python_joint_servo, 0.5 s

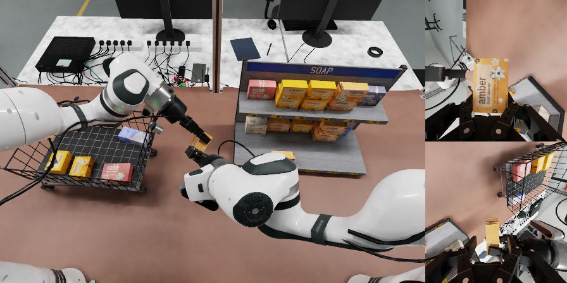R joints 27 0 36 -121 -60 148 -46, 357 52 359, 67 34 -66, 19 78 59, 68. L joints -7 13 -29 -107 -48 117 -138, 441 46 326, -32 -68 -67, 67 34 -66, 63. Camera -6 10 1011, 54 1 -84, 2 -100 0
right.servo_j([0.478, -0.007, 0.629, -2.107, -1.046, 2.583, -0.798])
right.gripper.move(0.068)
left.servo_j([-0.114, 0.227, -0.498, -1.868, -0.841, 2.036, -2.416])
left.gripper.move(0.063)

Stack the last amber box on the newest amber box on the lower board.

right.servo_j([0.470, 0.114, 0.624, -2.038, -1.161, 2.571, -0.729])
left.gripper.move(0.023)
